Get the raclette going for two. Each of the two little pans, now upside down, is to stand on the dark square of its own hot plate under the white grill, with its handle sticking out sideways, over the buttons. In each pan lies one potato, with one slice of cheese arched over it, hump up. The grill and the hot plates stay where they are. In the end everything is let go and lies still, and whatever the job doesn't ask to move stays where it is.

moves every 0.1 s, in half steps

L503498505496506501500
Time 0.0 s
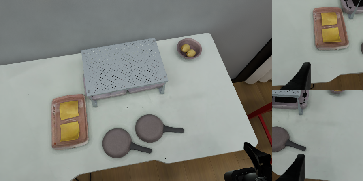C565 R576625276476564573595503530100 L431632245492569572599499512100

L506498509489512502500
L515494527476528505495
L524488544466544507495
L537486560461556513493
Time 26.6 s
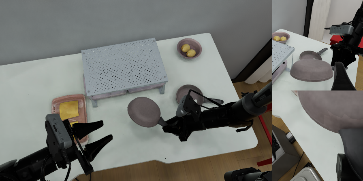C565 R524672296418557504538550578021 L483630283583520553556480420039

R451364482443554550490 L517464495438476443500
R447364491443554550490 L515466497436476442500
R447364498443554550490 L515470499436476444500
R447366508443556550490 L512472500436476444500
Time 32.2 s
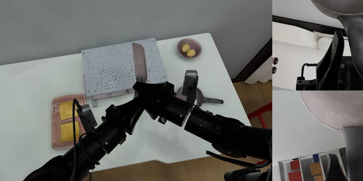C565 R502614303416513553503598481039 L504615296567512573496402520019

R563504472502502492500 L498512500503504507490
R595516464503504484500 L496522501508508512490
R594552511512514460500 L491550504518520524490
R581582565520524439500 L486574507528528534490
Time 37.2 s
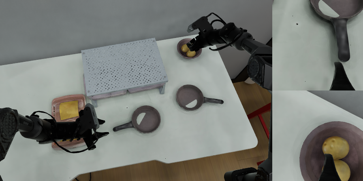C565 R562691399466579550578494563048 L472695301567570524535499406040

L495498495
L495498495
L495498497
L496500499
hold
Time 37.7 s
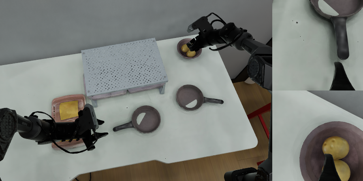C565 R562691399466579550578494563048 L471695300566571524535499406040

hold
hold
R496512507 L490496498499496506500
R491524515 L482494496498490510500
R484552527 L455490491495474524507
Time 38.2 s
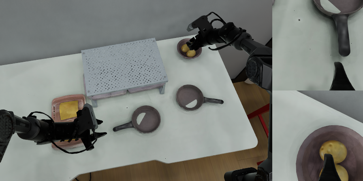C565 R562693402466578552579493561048 L469694300563573526537500407042

R478576530 L433488487493462535507
R480574518 L408490490489448547511
R483562505496496497500 L395492493486440550508
R490544498 L389494502482434549511
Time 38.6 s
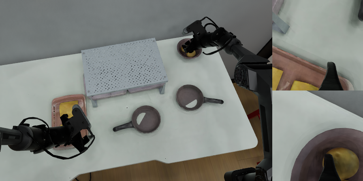C565 R560703405466579552579494561048 L454692298534588534561507421056

R494532499 L390496508478432547507
R496530497 L402498521474428540510
R496530497 L413496538473426533507
R496528497 L431494558473422521511
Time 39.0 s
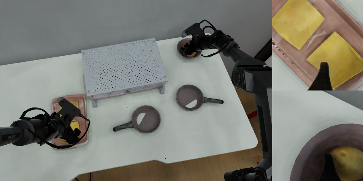C565 R560708405466579551579494561048 L438691302499596528584516448069

R496524497 L449500563471420513508
R498516500 L465510571469420500511
R498510500 L476514577469420492507
R498504500 L482516580473426482508
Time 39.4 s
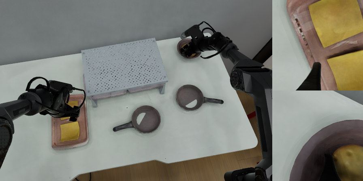C565 R560710405466579551579494562048 L431692316489599511598513486082

R498504498 L484516578476430475505
R498504498 L489514557482448478505
R498504498 L494512538487464481500
R498504498500500498495 L500508518492482488500
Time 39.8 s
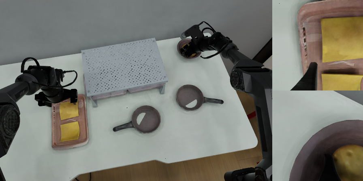C565 R560710405466579551578493562047 L429694325497600501599503514087

R498504498500500498495 L505506507495492493500
R498504498500500500491 L505504503
R499504496498500500491 L505504503
R499504496498500500491 L505502503
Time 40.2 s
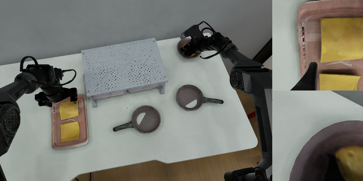C565 R559710405467579552578492562042 L429694325499600499599501516087

R499504496498500500491 L505502503
R499504496498498500495 L504502503
R499502496498498500495
R499502496498500500495
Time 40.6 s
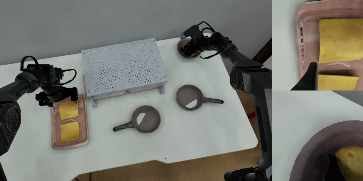C565 R559710405467579552578492562041 L429695326500600499599501516087

R499504496498500500506
R498502498
hold
hold
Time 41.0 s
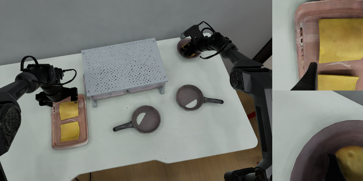C565 R559710405467579552578493562041 L429695326500600499599501516087

R500494498 L500514500
R500486498 L498528500
R500464498 L498560502500498500500
R500444500 L498584502
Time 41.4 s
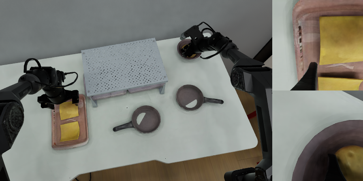C565 R559709403467580549578494562041 L429701324500600497599501516087

R500400502 L497586505
R501364504 L496578507
R492358468499508504500 L496552509
R485368432495516505500 L494534511
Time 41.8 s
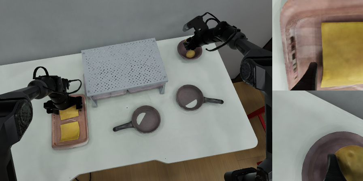C565 R558691399467581548579496562041 L430713324500600496599500516087

R472398396491520506500 L494516509
R464418383493520507500 L494506509
R460432376495518505500 L494502507
R458438375499518504500 L496500507
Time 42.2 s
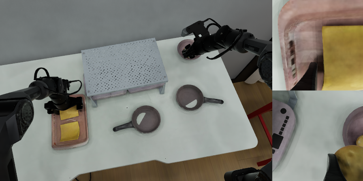C565 R552680377469585543583502555041 L430714324500600497599500516087

R453448376501516504500 L494500507
R452454376503514505500 L497500505
R447466377505512505500 L497500504502498502495
R443472376507512504500 L498500502500500502495
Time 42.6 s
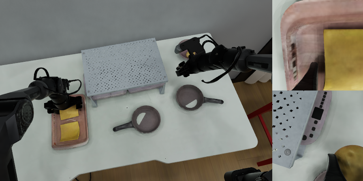C565 R543674353471586542585504552041 L429714325500600498598501518084

R437484379511510504500 L500500500500500500491
R430494382513508505500 L500500500500500500491
R419510394516504503500 L502500498500500500491
R409522404517502506500 L500500498500502500491
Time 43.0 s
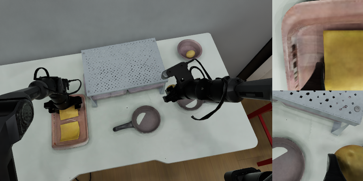C565 R530676330471584545585501553041 L429714325499600498598501518075

R401544423520500504500 L500500498500500500491
R401564433518500502500 L502500498500500500495
R417582449515500499500 L500500498500500500495
R431588460513502496500 L500500498500500500495
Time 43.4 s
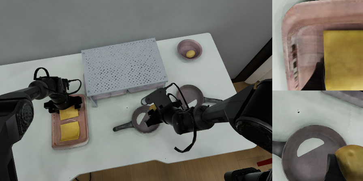C565 R515689315471582549582496557041 L429714325499600498598501518075

R449566481513504498500 L500500498500500500505
R464544497512504502500
R478516510509506504500
R486500518507506506500
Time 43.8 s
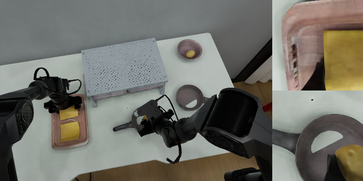C565 R511697312472582551582493557041 L429714325499600498598501518075

R488492518507504506500
R490490518507504506500
R492492519507504504500
R493492517507504504500
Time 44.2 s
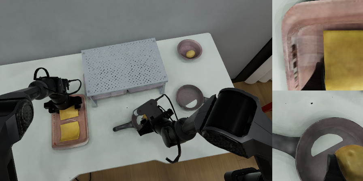C565 R511697313472580552583493556041 L429714325499600498598501518075

R493494513505502503500
R496496509
R497498504
hold
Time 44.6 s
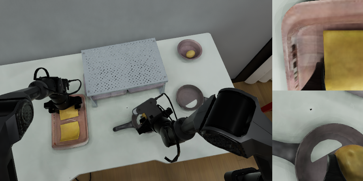C565 R510696314471579554583492555041 L429714325499600498598501518075

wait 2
R500510500500504500500
R498520500500508500500
R498544500500514500500
R496560499498518500500
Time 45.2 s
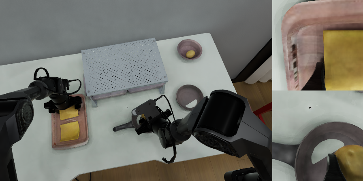C565 R509701314474579555585492551041 L429714325499600498598501518075

R498562500498514502500
R498554500500508502500
R498534500
R496520499
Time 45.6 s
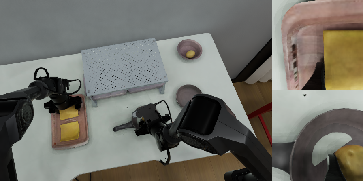C565 R510710314478579557589492546041 L429714325499600498598501518075

R494508499
R494502499
R495502497
R495502497
R496502497
R496502497
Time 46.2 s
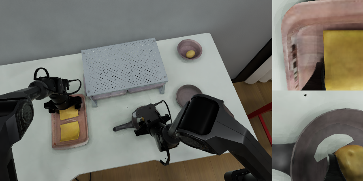C565 R510710314477579557589493546041 L429714325499600498598501518075

R496502497500496500514
R496502497498498500514
R498500498498498500509
hold
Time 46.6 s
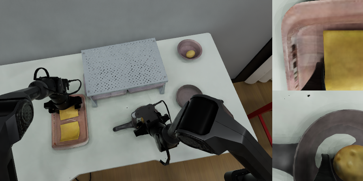C565 R509710314476579557588493547054 L429714325499600498598501518075

hold
hold
R502486498 L500486500
R502472500 L500472500
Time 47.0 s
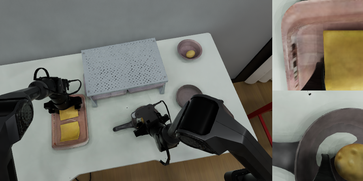C565 R509710314476579556588493548054 L429714325499600498598501518075

R511436504498502500500 L500432500
R525408509496504497500 L502396502
R569416532489512496500 L510390461492492498500
R610438553478520496500 L519402418484486499500
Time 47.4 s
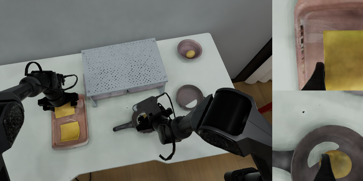C565 R513697317477581554589495546054 L429700321499600496598502519075

R639464569472522496500 L548430385478484500500
R645476570470522498500 L574448376475486501500
R638480575471514502500 L605460395479494504500
R629482579473510505500 L624466411483502505500
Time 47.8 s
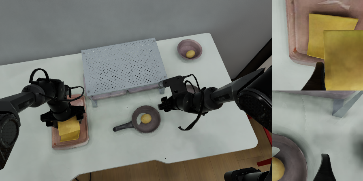C565 R536692330483589542594502533054 L441691302497598483597507524075

R615480597480504506500 L640476443491508504500
R604476613486500507500 L650484465497510504500
R592478622493492505500 L657492493505510503500
R587486624495486503500 L660498516510510500500
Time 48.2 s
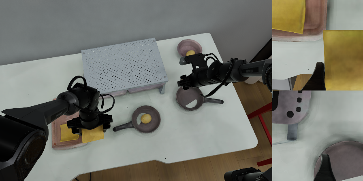C565 R552689350480591536595509531054 L465689296493598482598510517075

R579494624498480498500 L658506534513508496500
R572498629501478496500 L656510544515506495500
R561500633504474491496 L653512551516502491500
R554500637506470489500 L652514555517498487500
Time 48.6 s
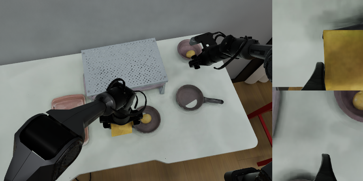C565 R563688373477591536590506542052 L490692304495600492599506513075

R536502628509466485500 L639514559517496487500
R523504619511464484500 L627514556517494485500
R509506586509472485500 L593510545513494488500
R501506557506478489500 L567504534510496490500
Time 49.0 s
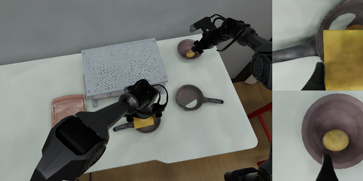C565 R567689392477590538582497557051 L508695312501600501599499515075

R499504526501488494500 L537500520505496495500
R498502510500494498500 L518496510
L511494504
L507494504
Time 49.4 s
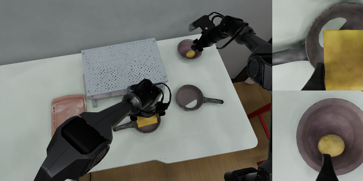C565 R567690394478590537580495560051 L511696313502600502598498517075

L507494504
L509494504
L507496504
L506498501
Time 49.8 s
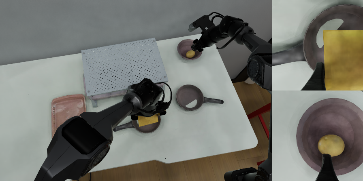C565 R567690394478590537580495560051 L512695314503600503599497517075

hold
hold
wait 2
R495514505500506500500
R490528508500510500500
